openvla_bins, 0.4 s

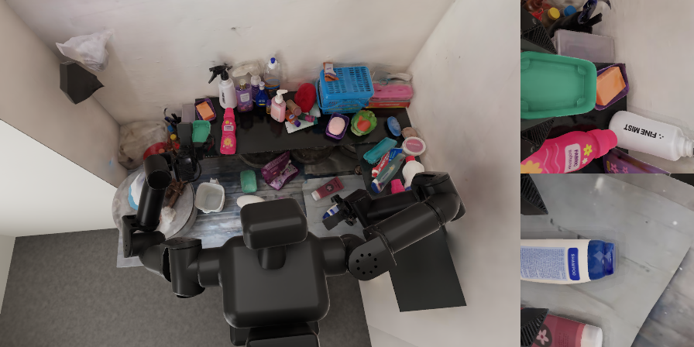R 376 175 1337, 6 16 99, -53 -83 16, 99. L -245 -150 1166, 3 -50 86, 100 1 -3, 72. Camera 1391, -2 -34 -94

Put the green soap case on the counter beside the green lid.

128 128 128 128 128 128 243 127 130 129 129 125 127 76
